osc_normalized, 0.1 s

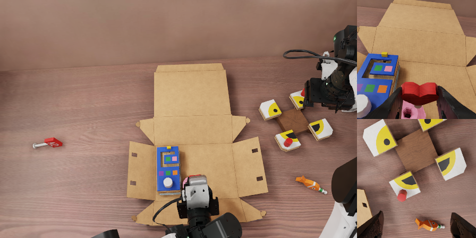R 416 -330 214, 15 -4 -99, -18 -98 1, 59. L 251 9 120, 95 0 -32, 3 -100 9, 33. Camera 10 55 898, 49 -1 -87, -4 -100 -1

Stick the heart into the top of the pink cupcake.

[0.000, 0.000, 0.000, 0.000, 0.000, 0.000, -0.24, -0.002, -0.002, 0.001, 0.000, 0.000, 0.000, 1.00]
